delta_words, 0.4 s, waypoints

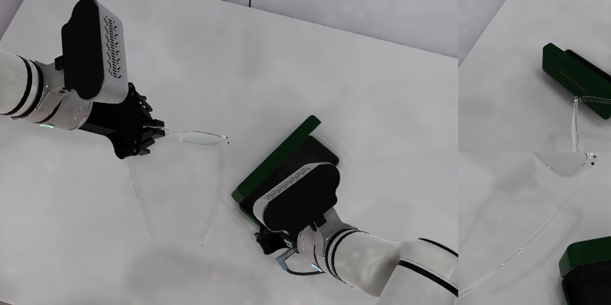R 59 766 242, -34 82 46, 80 0 60, 0. L -93 637 322, 52 83 21, 10 18 -98, 4. Camera 785, 0 91 41, 100 0 0

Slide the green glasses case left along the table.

R left 4 down 2 near 51 tipnear 1 ccw 5 tipright 2 L right 7 up 13 near 13 tipnear 1 cw 8 tipleft 6 close 4
